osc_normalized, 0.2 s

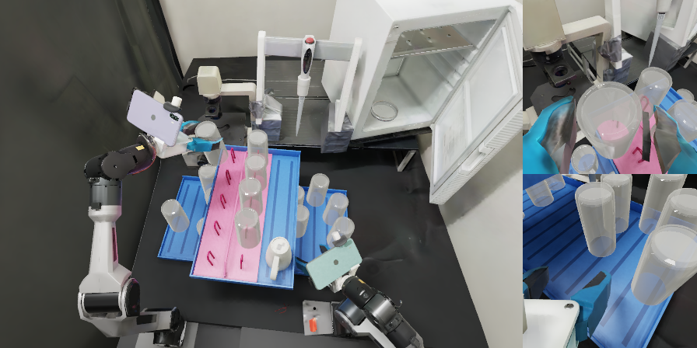R 174 -175 74, 71 34 -62, 43 -90 0, 80. L 438 119 373, 66 -57 -49, -63 -77 5, 53. Camera -124 -20 993, 56 -1 -83, -4 -100 -1

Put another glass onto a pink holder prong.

[0.000, 0.000, 0.000, 0.000, 0.000, 0.000, -0.38, 0.097, -0.125, -0.022, 0.005, -0.031, -0.111, 0.79]
